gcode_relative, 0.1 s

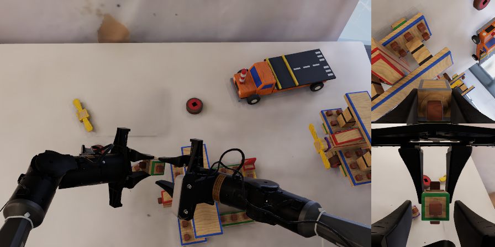R 244 93 203, 40 82 -41, 83 -13 55, 44. L 267 135 184, 32 -69 -64, 82 -13 55, 31. Camera 10 47 845, 48 0 -88, -1 -100 0

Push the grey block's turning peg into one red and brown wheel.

T1 G91 G1 X-3.1 Y-7.0 Z3.4 A0.0 B0.0 C0.0 S45.1
T2 G91 G1 X0.0 Y0.0 Z0.0 A0.0 B0.0 C0.0 S0.0
